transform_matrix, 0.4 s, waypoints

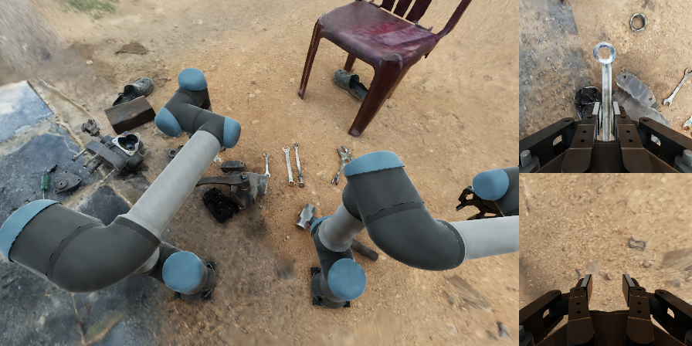R 231 -691 262, -1 0 -100, -82 -57 0, 36. L 448 233 303, 0 0 -100, 55 -84 0, 12. Camera -122 32 1072, 50 0 -87, 4 -100 2
right matrix: 0.573 -0.820 -0.006 0.231 -0.820 -0.573 0.004 -0.691 -0.007 0.003 -1.000 0.262; gripper: 0.036
left matrix: 0.837 0.547 0.003 0.448 0.547 -0.837 -0.003 0.233 0.001 0.004 -1.000 0.303; gripper: 0.012

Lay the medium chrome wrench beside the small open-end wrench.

right matrix: 0.573 -0.820 -0.007 0.231 -0.820 -0.573 0.004 -0.691 -0.007 0.003 -1.000 0.262
left matrix: 0.961 0.277 0.004 0.503 0.277 -0.961 0.003 0.072 0.005 -0.002 -1.000 0.281; gripper: 0.000
